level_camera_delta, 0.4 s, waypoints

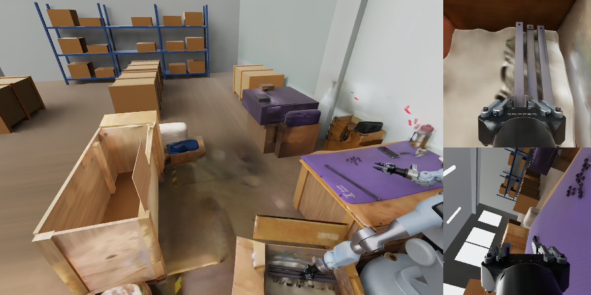R 1194 955 1278, -81 6 59, 23 95 23, 44. L 564 1566 757, -51 86 6, 12 0 99, 21. Camera 1718, 0 53 85, 100 0 0

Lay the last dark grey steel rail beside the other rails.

R500500500501501499502 L497470501500500500515
